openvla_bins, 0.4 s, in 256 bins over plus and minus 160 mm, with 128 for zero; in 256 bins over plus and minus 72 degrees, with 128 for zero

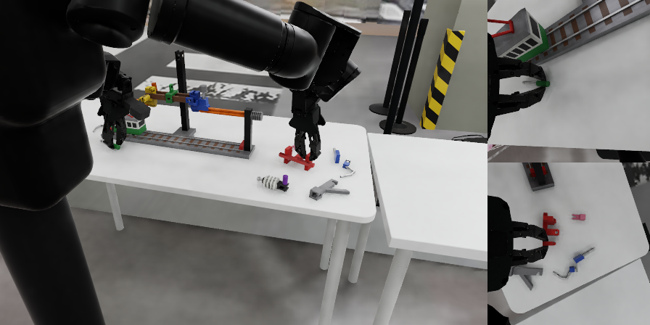R 196 -19 1049, 14 73 67, 81 31 -50, 12. L -444 -63 1183, -22 76 61, -55 42 -72, 15. Camera 559, 1 -86 -50

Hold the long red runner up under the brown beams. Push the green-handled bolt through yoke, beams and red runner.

128 106 114 128 128 128 0 128 105 114 128 128 128 0
